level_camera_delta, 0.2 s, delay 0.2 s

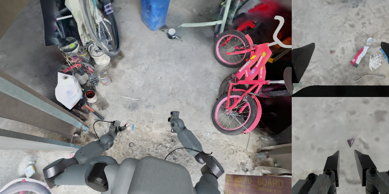R 239 1386 351, 3 92 39, 100 0 -7, 24. L -222 1347 303, 20 74 64, 95 3 -32, 93. Camera 1454, 0 93 38, 100 0 0

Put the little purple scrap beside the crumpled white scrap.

R509515514498520499501 L485480516499474499509
